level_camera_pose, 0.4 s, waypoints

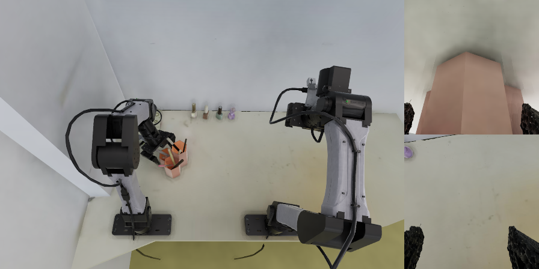R 317 563 402, 8 87 49, 98 0 -17, 70. L -125 811 396, 35 90 -25, 58 0 81, 86. Camera 856, 2 85 52, 100 -3 0
R579641350508587549598500483070 L469703349535590475558500581086

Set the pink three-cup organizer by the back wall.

R579641350508587549598500483071 L469703349535590474558501581082
